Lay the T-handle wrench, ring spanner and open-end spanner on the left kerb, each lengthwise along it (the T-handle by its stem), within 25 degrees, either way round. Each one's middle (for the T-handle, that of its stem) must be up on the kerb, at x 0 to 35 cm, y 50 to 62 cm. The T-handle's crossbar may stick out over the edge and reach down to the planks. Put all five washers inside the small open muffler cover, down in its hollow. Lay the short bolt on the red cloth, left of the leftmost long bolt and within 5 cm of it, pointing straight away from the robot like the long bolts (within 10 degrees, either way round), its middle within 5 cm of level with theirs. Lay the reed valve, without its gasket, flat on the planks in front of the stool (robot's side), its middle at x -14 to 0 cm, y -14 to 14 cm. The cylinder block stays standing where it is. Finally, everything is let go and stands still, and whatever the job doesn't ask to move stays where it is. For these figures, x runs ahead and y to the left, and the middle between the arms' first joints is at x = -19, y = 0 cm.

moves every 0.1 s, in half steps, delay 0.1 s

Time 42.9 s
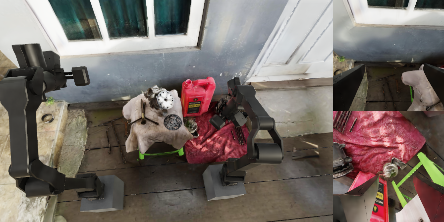C558 R561693353486599507429495430054 L407621365495564577600498508086

R390442476508470505500
R381456478508470505500
R377464479506470504500
R377478481506472504500
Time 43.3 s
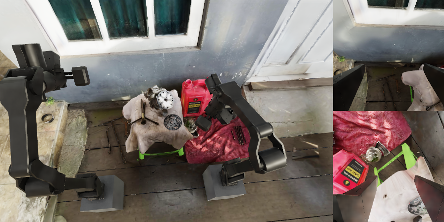C558 R540684349482598508443496418054 L407621365495564577600498508086

R379488484506474504500
R403498486504480502500
R427500490504486502500
R464502495502494500500
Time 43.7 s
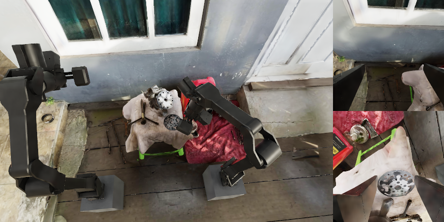C558 R517683346478597508459498409054 L407621365495564577600498508086

R488500499
hold
hold
hold
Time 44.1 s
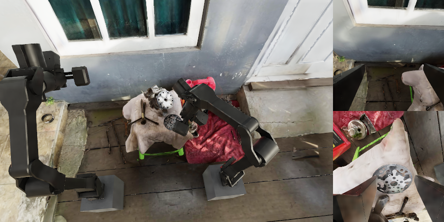C558 R516683346478597508459499409054 L407621365495564577600498508086

hold
R488514505500498500477
R475528512500498500477
R477540510500498500479
R486544505
